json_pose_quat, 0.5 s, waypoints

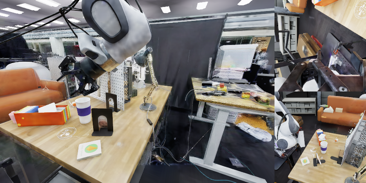R 369 -60 329, -28 77 -57, 30 -50 -81, 63. Camera 143 -470 444, 84 45 -31, 48 -88 3
{"arm": {"position": [0.369, -0.060, 0.329], "rotation": [0.458, -0.864, -0.203, 0.057], "gripper": 0.063}}

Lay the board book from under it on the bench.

{"arm": {"position": [0.457, 0.026, 0.272], "rotation": [0.315, -0.832, -0.437, 0.128]}}
